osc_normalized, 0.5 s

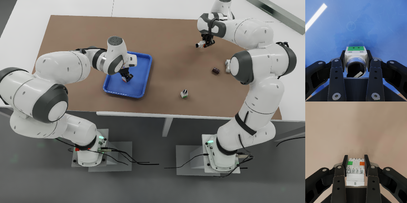R 645 -311 57, 2 1 -100, -93 -37 -2, 33. L 375 205 29, 0 -1 -100, -64 -77 0, 38. Camera -202 12 1022, 39 1 -92, 4 -100 0

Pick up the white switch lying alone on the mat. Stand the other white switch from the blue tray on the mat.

[0.000, -0.002, 0.007, 0.000, 0.000, 0.000, 1.00, -0.001, 0.002, 0.184, 0.000, 0.000, 0.000, 1.00]
